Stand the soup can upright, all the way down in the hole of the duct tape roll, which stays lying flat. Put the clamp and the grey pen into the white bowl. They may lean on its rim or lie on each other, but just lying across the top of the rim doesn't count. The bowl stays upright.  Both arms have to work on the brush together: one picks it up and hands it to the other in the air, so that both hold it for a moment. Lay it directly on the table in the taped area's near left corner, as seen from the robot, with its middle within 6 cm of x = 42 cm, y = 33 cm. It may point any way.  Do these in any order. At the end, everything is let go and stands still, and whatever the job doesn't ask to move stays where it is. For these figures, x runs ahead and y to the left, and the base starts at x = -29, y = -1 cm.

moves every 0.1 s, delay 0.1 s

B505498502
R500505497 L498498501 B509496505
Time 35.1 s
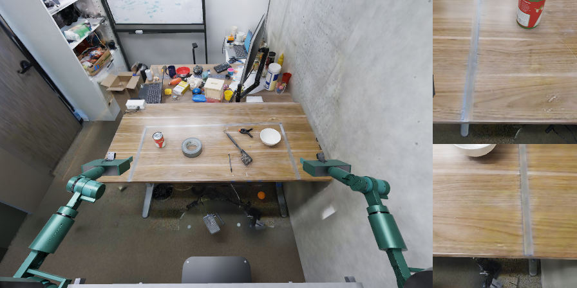C553 R615694375498567574600499503080e621644249 L387692375501565576600498500080e384644247 E500552

R499505497 L498498501 B514494507
R499505497 B517492508
R499505496 B518492509
R500505496 B518492510
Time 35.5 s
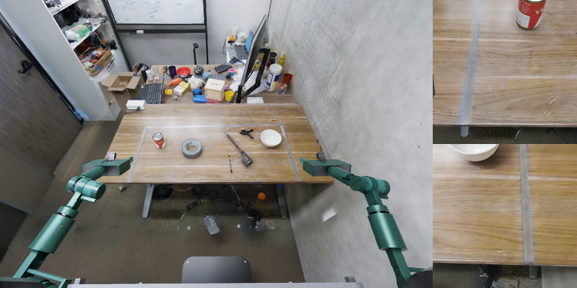C551 R621690379499567574600499503080e627640253 L393688380502566576600498500080e390640252 E500552

R500504498 B518492510
R500502499 B517492510
B517492510
B517492509
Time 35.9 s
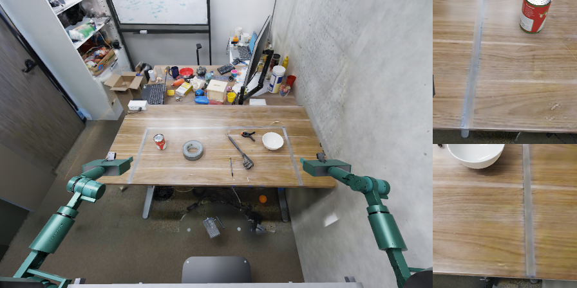C552 R610691373499567574600499503080e615641247 L381689374502566576600498500080e378640246 E500552

B518492509
B518492509
B518492510
B518492510
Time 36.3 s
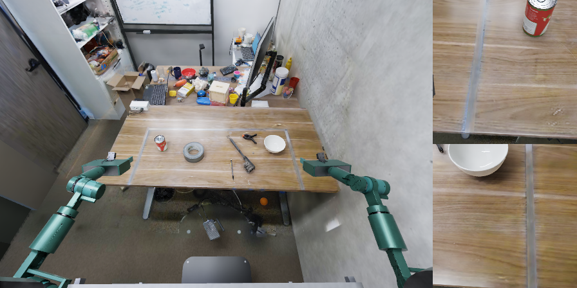C553 R612692373499567574600499502080e617642246 L384691375502566575600498499080e379642247 E500552

B518492510
B518492510
B518492509
B518492510
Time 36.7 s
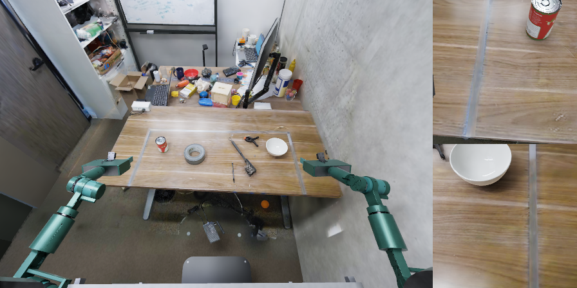C552 R617691375498567574600499504080e623641249 L389689374501566576600498500080e386641247 E500552

B518492510
B518492510
B517492510
B517492509
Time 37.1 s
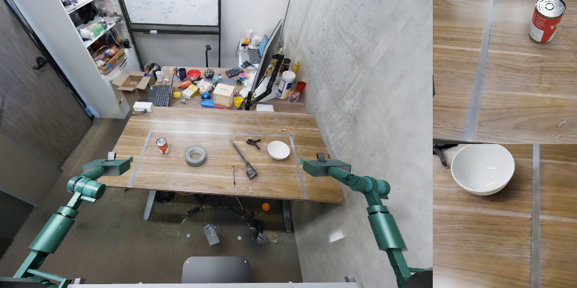C552 R616695377499567574600499503080e622645251 L388693378502566576600498500080e384644251 E500552

B517492509
B518492510
B518492510
B518492510
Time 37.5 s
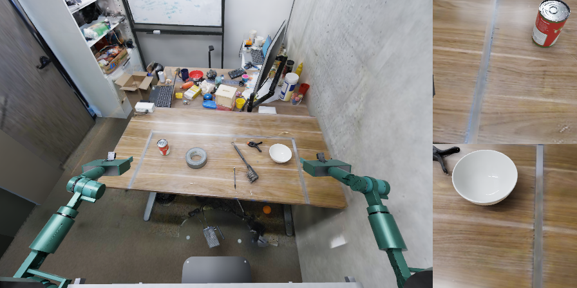C552 R617690369499567574600499502080e622640243 L388688371502566575600498499080e384639244 E500552

B518491510
B518491509
B518491509
B513494507
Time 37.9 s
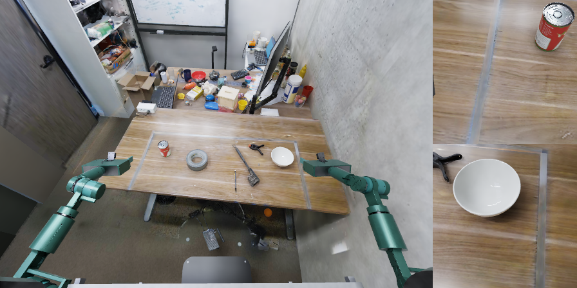C552 R612690371498567574600499503080e617640244 L383688371502566576600498500080e380640243 E500552

B508496504
hold
hold
hold
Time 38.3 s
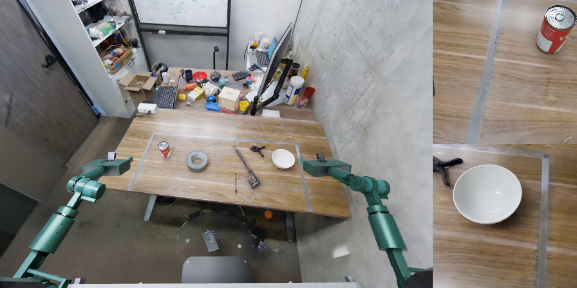C552 R615692374498567574600499503080e621641248 L386690374501566576600498500080e384641247 E500552

hold
L501501502e501500503
L503505510e504500510
L507508519499501500500e508500521
L512510528e511499530
L516511535499501500500e513497538
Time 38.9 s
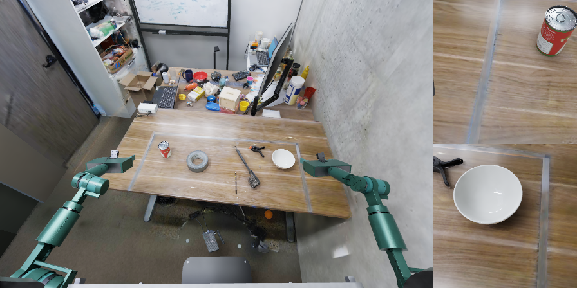C552 R615692374498567574600499503080e621641248 L388693379502566575600498500080e386641253 E500552

L518510541499502501500e515494544
L522508544499503501500e517490548
L524506544498503500500e518486549
L525501544498503500500e518483549
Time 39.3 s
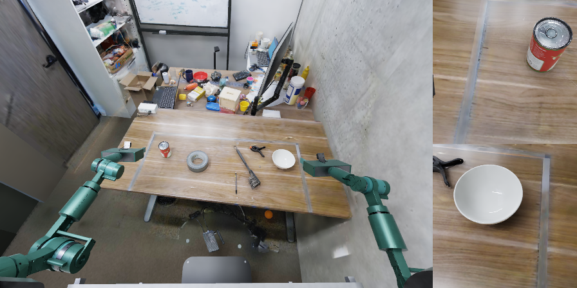C552 R615692374498567574600499503080e621641248 L396698396503568573600499496080e392638270 E500552

L527499541498503501500e517480547
L526494538499503501500e516478543
L525491534500504500500e515477539
L523490529499504500500e513477533
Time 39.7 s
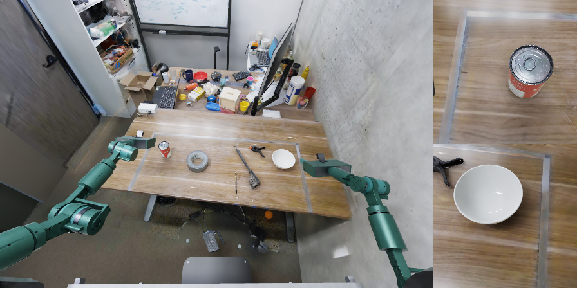C552 R615692374498567574600499503080e621641248 L405698411505570571600500492080e398630288 E500552

L519490523e511479528
L514491517500502500500e507485519
L509495510e504490512
L503497504e502496504
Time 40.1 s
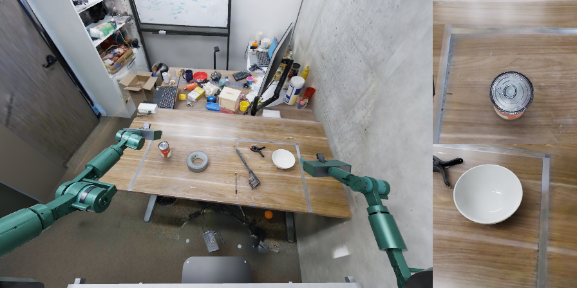C552 R615692374498567574600499503080e621641248 L413694421509571570599500488080e402622300 E500552

hold
hold
hold
hold
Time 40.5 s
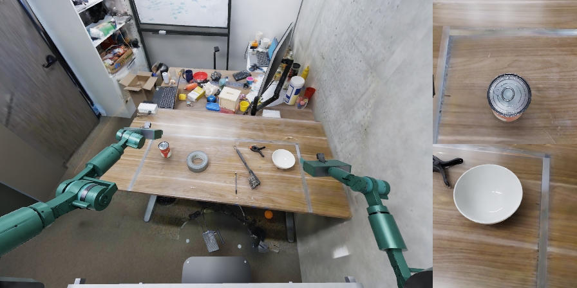C552 R615692374498567574600499503080e621641248 L414694422509571570599500488080e403621301 E500552

R500500504 L500506500
R500501508 L501512500
R500500510 L500514500
R500500508 L500510501
R499500506 L500511501
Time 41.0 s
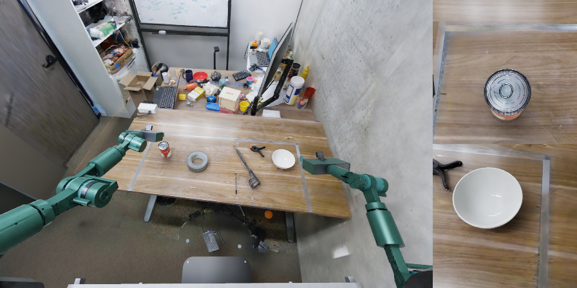C552 R615692376498567574600499503080e620641250 L414698421509571570599500487080e403620303 E500552

R499500505 L500512501
R500500505 L500512501
R500500505 L500512501
R500500505 L500513502
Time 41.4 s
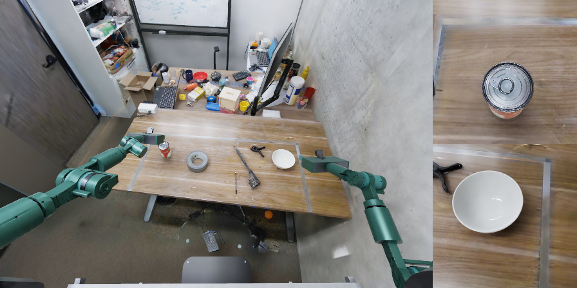C552 R615692379498567574600499503080e620641253 L414704421509571570599499488080e403616307 E500552

R500500506e500518506 L501512502e500523496
R500502504 L501512500e501518496
R500501504 L500516497
R500500505 L499513500
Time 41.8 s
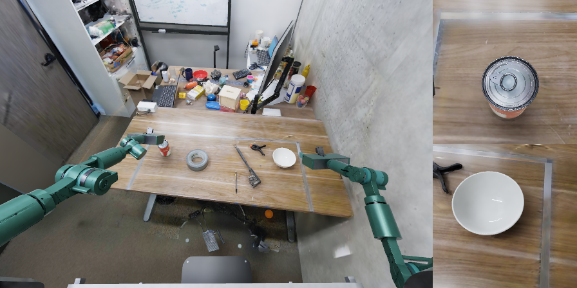C552 R615688381498568573600499503080e620642255 L414705422509571570599499488080e404614309 E500552

R500502505 L500515501
R500502505 L500516501
R501502505 L500516500
R501502505 L500515500
